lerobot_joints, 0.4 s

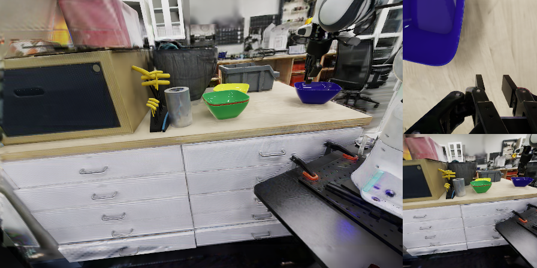R joints -9 -30 -11 -161 -22 146 -55, 387 -148 148, 23 -20 -95, -74 60 -31, 28. Camera -96 573 308, 82 -33 -47, -42 -91 -8
{"j1.pos": -8.6, "j2.pos": -30.2, "j3.pos": -11.1, "j4.pos": -161.0, "j5.pos": -21.9, "j6.pos": 145.7, "j7.pos": -54.5, "grip.pos": 32}

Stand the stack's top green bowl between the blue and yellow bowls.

{"j1.pos": -2.8, "j2.pos": -31.7, "j3.pos": -6.7, "j4.pos": -162.0, "j5.pos": -18.7, "j6.pos": 144.2, "j7.pos": -51.5, "grip.pos": 32}
